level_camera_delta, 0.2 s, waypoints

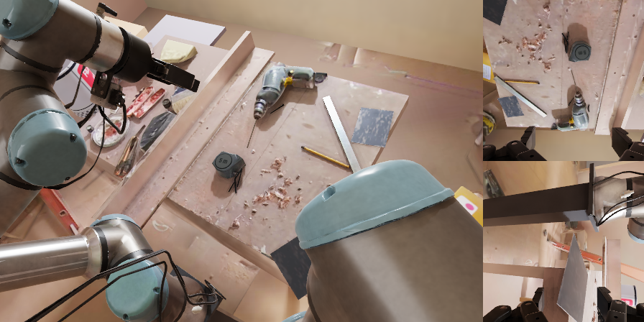R -43 838 225, -87 36 33, -33 -93 13, 64. L -249 434 506, 26 88 40, -83 0 55, 87. Camera 846, -23 81 55, 96 27 0

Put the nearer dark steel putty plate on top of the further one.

R503501501513501532471
